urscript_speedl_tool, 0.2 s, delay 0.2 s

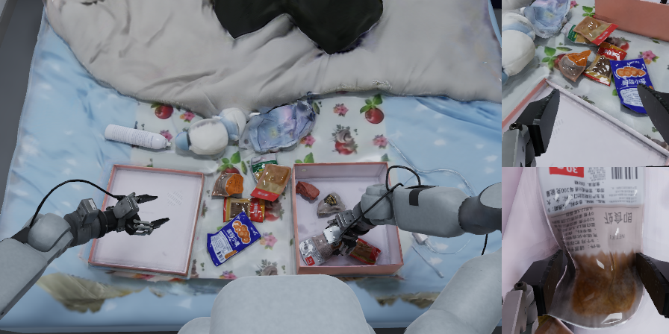R 233 1338 329, -25 97 -7, -34 -2 94, 64. L -243 1123 369, 67 63 40, 51 0 -86, 65. Camera 1365, -1 92 40, 100 1 0

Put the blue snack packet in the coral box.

speedl(in_tool([0.000, 0.000, 0.000, 0.00, 0.00, 0.00]), a=5) # right
rq_move(62) # right
speedl(in_tool([0.000, 0.000, 0.000, 0.00, 0.00, 0.00]), a=5) # left
rq_move(88) # left
